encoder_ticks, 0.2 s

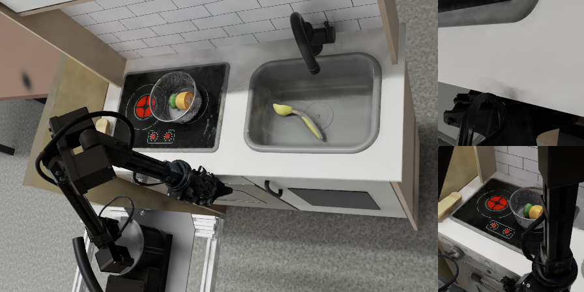R joints -51 30 57 -128 -32 -99, 137 -72 -60, 14 44 -88, -3 -89 -45, 39. Camera -17 -503 700, 27 46 -84, 11 -89 -45
1468,2387,2692,592,1686,919,39

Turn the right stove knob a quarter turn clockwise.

1475,2391,2685,600,1677,924,56
